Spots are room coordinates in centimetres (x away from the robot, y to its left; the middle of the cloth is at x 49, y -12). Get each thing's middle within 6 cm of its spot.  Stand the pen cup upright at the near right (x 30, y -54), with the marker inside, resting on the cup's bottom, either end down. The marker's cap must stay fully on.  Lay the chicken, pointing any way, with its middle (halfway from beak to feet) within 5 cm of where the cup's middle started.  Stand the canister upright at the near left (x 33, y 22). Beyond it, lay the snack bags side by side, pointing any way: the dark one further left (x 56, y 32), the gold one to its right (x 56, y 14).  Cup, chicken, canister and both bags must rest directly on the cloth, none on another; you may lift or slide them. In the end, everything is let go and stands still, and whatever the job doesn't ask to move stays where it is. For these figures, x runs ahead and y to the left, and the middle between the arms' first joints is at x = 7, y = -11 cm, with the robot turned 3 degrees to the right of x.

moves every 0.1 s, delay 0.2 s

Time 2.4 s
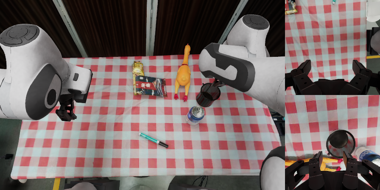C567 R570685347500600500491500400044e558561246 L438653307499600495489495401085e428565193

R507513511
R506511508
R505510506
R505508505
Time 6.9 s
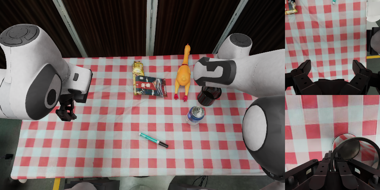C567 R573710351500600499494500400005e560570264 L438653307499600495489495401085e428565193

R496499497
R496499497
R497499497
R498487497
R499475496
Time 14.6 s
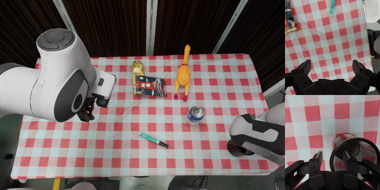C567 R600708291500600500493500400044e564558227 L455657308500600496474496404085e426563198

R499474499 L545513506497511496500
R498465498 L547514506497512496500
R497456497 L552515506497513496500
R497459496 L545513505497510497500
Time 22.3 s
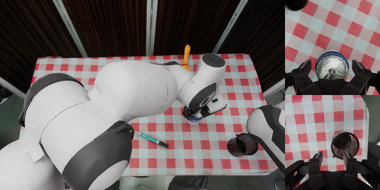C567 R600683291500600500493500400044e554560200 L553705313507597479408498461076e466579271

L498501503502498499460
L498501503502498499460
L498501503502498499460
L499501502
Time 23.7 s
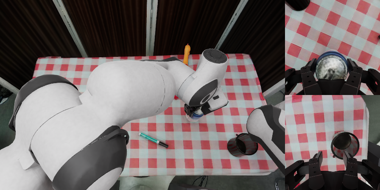C567 R600683291500600500493500400044e554560200 L551698315507598482408499460061e463575267

L449493481498500498490
L451497481498500497490
L453498482499500497490
L450497483499499496490
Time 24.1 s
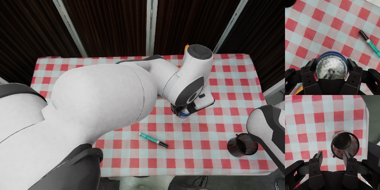C567 R600683291500600500493500400044e554560200 L536692313505598482408497460061e455568260

L458496486500499496490
L456495487500499496490
L454495487501499496490
L449496486500498496490
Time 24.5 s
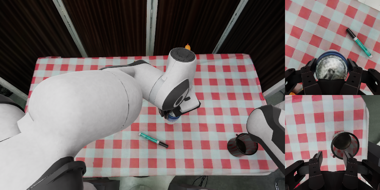C567 R600683291500600500493500400044e554560200 L524693311505598480408496461061e451564254

L457497487501498496490
L455497487501498496490
L454497487501499496490
L450497486501499496490
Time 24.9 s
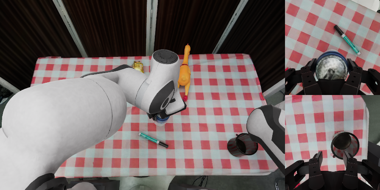C567 R600683291500600500493500400044e554560200 L512692309505598480408496461061e446561249

L458497488501498496490
L456497487501498496490
L454497486501498496490
L450497485501499496490
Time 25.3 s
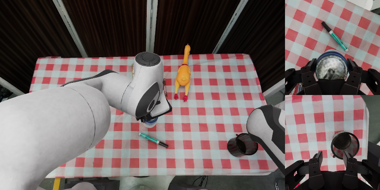C567 R600683291500600500493500400044e554560200 L500692307505598480408496461061e442559243

L458497487501498496490
L457497486501498496490
L456497485501498496490
L452498484501499496490
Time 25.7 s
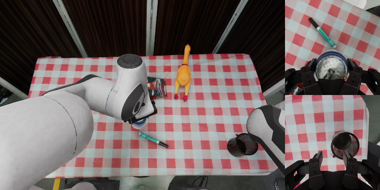C567 R600683291500600500493500400044e554560200 L488692306505598480408496461061e438558237

L460498485501499496490
L458497484501499496490
L456497484501499497490
L451497483501499497490
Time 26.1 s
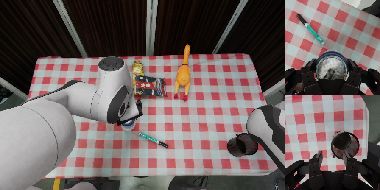C567 R600683291500600500493500400044e554560200 L476692304505598480408497460061e435557231

L458498484
L455498484
L452498483
L447498483
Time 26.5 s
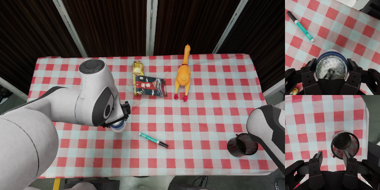C567 R600683291500600500493500400044e554560200 L465692302508598480409499459061e432557226

L456498484
L455498484
L455499483
L450499482
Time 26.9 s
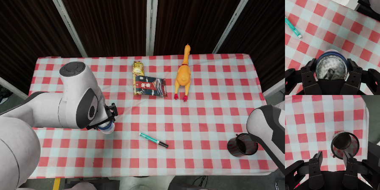C567 R600683291500600500493500400044e554560200 L453692300508598480409499459061e430558221

L459499483
L458499482
L457499482
L453500481
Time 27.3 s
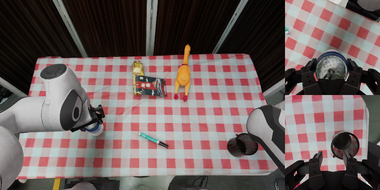C567 R600683291500600500493500400044e554560200 L440692299508598480409499459061e429558217

L462500483
L461501482
L460502482
L456503482
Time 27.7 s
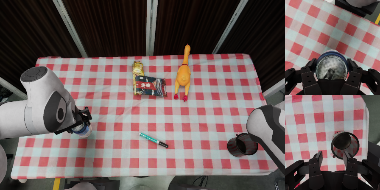C567 R600683291500600500493500400044e554560200 L428692297507598480409499459061e428558215

L465502483
L472510484
L480516486
L483521487
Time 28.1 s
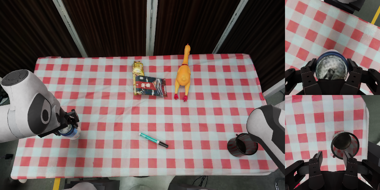C567 R600683291500600500493500400044e554560200 L416693295508598480409499459061e428559214

L485524490
L489521491
L492521492
L495519493
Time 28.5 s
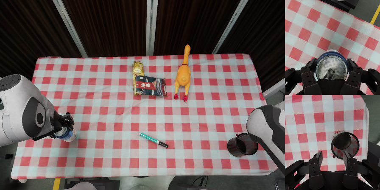C567 R600683291500600500493500400044e554560200 L411696293508598481409499459061e427558216

L496518494
L497518494
L497518493
L498517493
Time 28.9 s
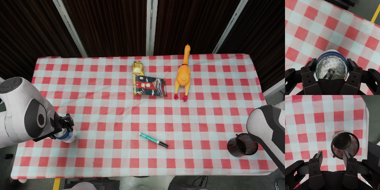C567 R600683291500600500493500400044e554560200 L410699293508598480409499459061e427558221

L498516493
L499513493
L500510493
L500507494
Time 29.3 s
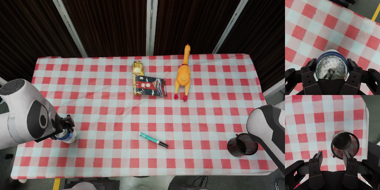C567 R600683291500600500493500400044e554560200 L409702293507598480409499459061e426557224

L500506494
L500506494
L500506494
L500506494
L500506494
L500506494
L500505494
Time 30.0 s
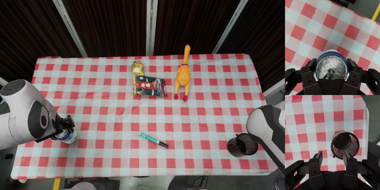C567 R600683291500600500493500400044e554560200 L409703293507598480409499459061e426557226

L500504495
L500502498
hold
hold
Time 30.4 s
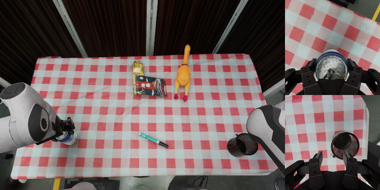C567 R600683291500600500493500400044e554560200 L409705291508598481408500460061e426557226

hold
R494502510500495500540 L500500500500499500524
R488504520500490500540 L500499500500499500524
R480507532500484501540 L500500500500500500524
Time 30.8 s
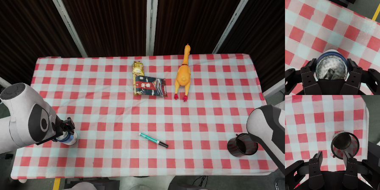C567 R600683291501600500493500400044e554560200 L409705291508598481408500460061e426557226

R474509541499480501529 L501500500500500500517
R475511542498480501516 L501500500500500500505
R475512546497480502500 L501492500
R476512548497479502500 L501484500
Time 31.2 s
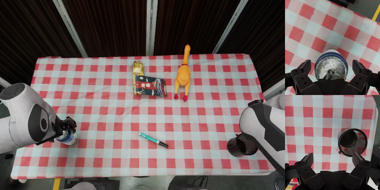C567 R595684297502600502506502400083e556559202 L409705291508598481408500460085e426557225

R477512546497481502500 L501479500
R476513547497480502500 L501464500
R475513548497480502500 L501451500
R476512547497481502500 L500446501
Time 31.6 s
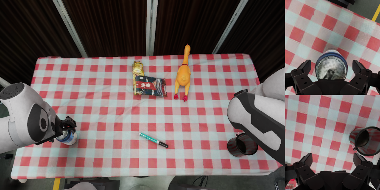C567 R588686308502600502525502403085e559558212 L409703291508598481408500460085e426558223

R474512548498480502500 L500441501
R473513550498479502500 L500441499
R474513547498480502500 L500446497
R473514548498480502500 L499453497
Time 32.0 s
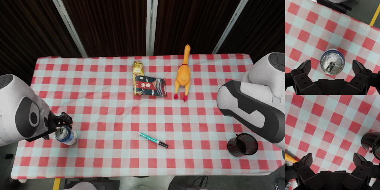C567 R582688319502600502543501410085e560558224 L409691292510598481408501460085e428559211

R472514549498480502500 L499460496
R473513547498481502500 L499468496
R471514548498480502500 L500477496499499502500
R470514549498480502500 L500484496499498503500
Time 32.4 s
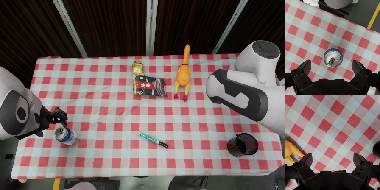C567 R576690330502600501559500420085e559559235 L409680292510598482408502461085e430562201

R471514547498481502500 L500488496498498502500
R469514548498480502500 L500490495498498502500
R468514549498479502500 L500490495498498502500
R469514546497481502500 L500490496498499503500
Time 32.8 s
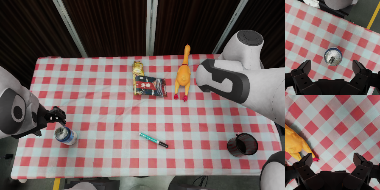C567 R569692342502600502573500432085e557561245 L409677292510598483408503461085e430563199

R468514546497480503500 L500490496498499503500
R467514546497480503500 L500490496498499503500
R469513544497481503500 L500490496498499502500
R469513543497481503500 L500490496498498502500
